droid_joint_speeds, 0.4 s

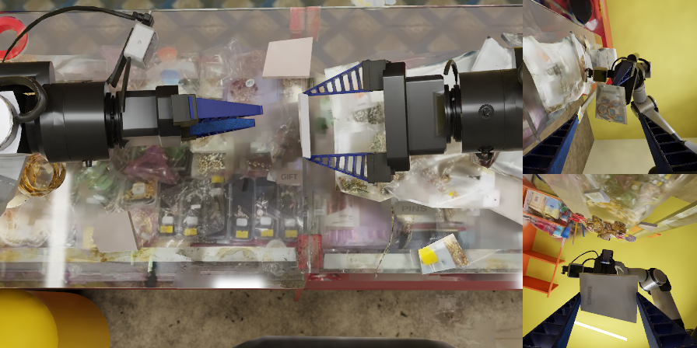R joints -43 -56 38 -89 -141 57 -16, 382 -27 185, 4 96 -28, -95 -5 -32, 71. L joints -28 42 -11 -90 121 68 86, 392 45 193, 13 -98 -13, -14 -15 98, 80. Camera 154 4 893, 24 4 -97, 0 -100 -4

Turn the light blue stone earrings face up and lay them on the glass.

[0.04, 0.13, -0.05, 0.13, -0.09, 0.05, -0.10, 0.47, 0.02, -0.11, 0.01, 0.09, 0.07, 0.05, 0.14, 0.23]
